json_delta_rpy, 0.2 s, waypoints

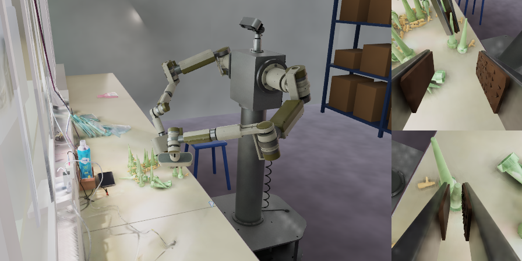R 456 15 61, -21 53 -82, 93 37 0, 12. L 489 151 128, -24 -75 -61, -95 30 0, 44. Camera 941 1679 888, -32 -88 -34, -94 34 0

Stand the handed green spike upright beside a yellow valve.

{"right": {"position": {"x": 0.2, "y": 0.2, "z": 0.1}, "rotation": {"roll": -0.3, "pitch": -0.4, "yaw": 0.0}, "grip": 0.31}, "left": {"position": {"x": -0.1, "y": -0.4, "z": 0.0}, "rotation": {"roll": 0.0, "pitch": 0.0, "yaw": 0.3}}}
